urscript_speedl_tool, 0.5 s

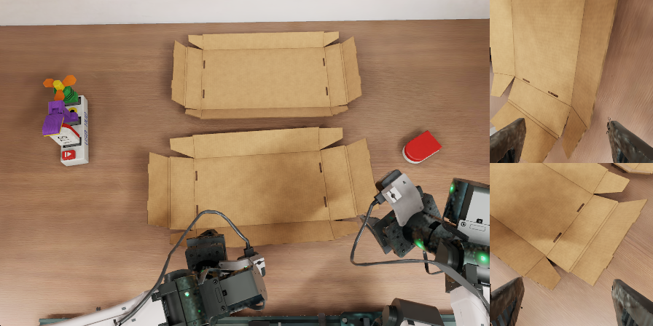R 244 736 182, -37 77 52, 79 -3 61, 68. L -73 790 117, 0 80 60, 14 59 -79, 65. Camera 886, -1 94 35, 100 1 0

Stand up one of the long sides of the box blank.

speedl(in_tool([0.007, -0.059, 0.044, 0.49, -0.65, -0.73]), a=5) # right
rq_move(211) # right
speedl(in_tool([0.017, 0.026, 0.011, -0.06, -0.10, 0.18]), a=5) # left
rq_move(92) # left
